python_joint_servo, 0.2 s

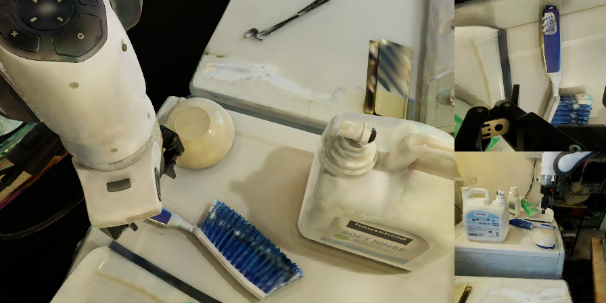R joints -10 -2 16 -125 1 124 -4, 525 60 207, -1 0 -100, -17 99 0, 87. Camera 729 2 715, -30 33 -89, 75 67 0
arm.servo_j([-0.173, -0.038, 0.283, -2.182, 0.011, 2.172, -0.076])
arm.gripper.move(0.087)

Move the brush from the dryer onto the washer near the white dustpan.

arm.servo_j([-0.172, -0.043, 0.284, -2.190, 0.015, 2.189, -0.079])
